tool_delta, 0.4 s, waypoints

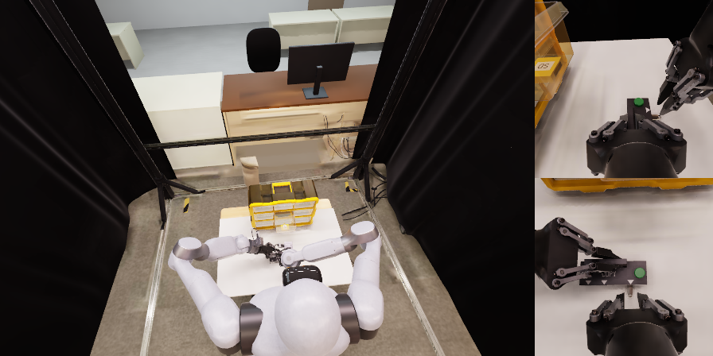R 71 1337 436, -1 97 26, 100 0 7, 24. L 45 1336 494, 76 64 5, 7 0 -100, 13. Camera 1383, -2 78 63, 100 3 0

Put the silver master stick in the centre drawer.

R499500507500500500499 L499500500499500500489
